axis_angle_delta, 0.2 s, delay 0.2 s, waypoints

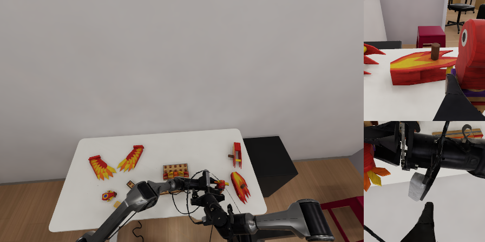R 184 -159 260, 73 17 -66, -9 98 16, 74. L 245 -275 109, -9 -97 -22, -100 9 2, 31. Camera -61 -56 1073, 63 -4 -77, -8 -100 -1

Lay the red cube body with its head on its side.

right position: 0.1 0.0 -0.1; rotation: 0.67 0.38 -0.64 0.9; gripper: 7.4
left position: 2.9 -1.2 6.0; rotation: -0.93 0.32 0.15 4.1; gripper: 0.0
